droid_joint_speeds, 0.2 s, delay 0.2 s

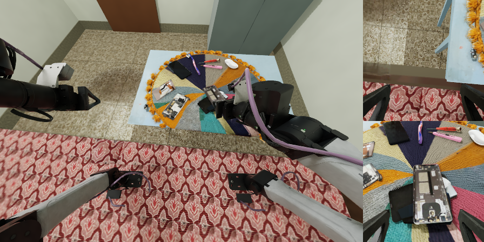R joints 29 66 52 -24 9 9, 321 -160 94, 75 24 -61, 29 -96 -2, 84. L joints 14 75 90 -80 6 10, 272 356 163, 44 -1 -90, 3 -100 2, 86. Camera 88 7 459, 36 3 -93, 2 -100 -2

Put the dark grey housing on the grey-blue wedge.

[-0.07, -0.12, -0.17, 0.12, -0.02, -0.11, 0.00, 0.00, 0.00, 0.00, 0.00, 0.00, 0.00, 0.04]
